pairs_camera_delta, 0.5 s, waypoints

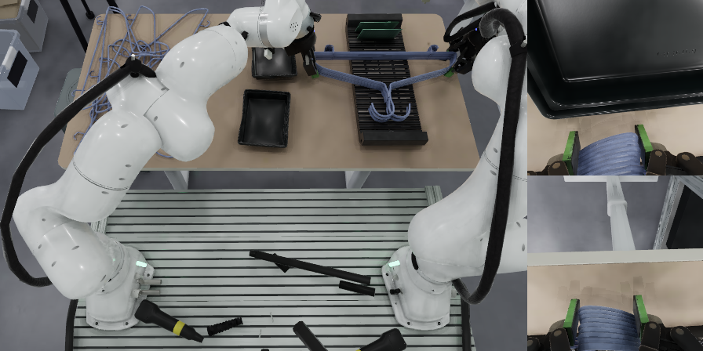R 573 -344 1168, -36 39 85, 1 91 -42, 54. L 160 -341 1171, 37 39 84, -1 -91 42, 58. Camera 945, 0 -42 -91

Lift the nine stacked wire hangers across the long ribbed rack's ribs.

R: position x=-1 y=+1 z=+1 rotation rx=-0.1 ry=-0.3 rz=+0.4 grip=+15 | L: position x=+1 y=+0 z=+2 rotation rx=+0.2 ry=+0.6 rz=+0.6 grip=+14
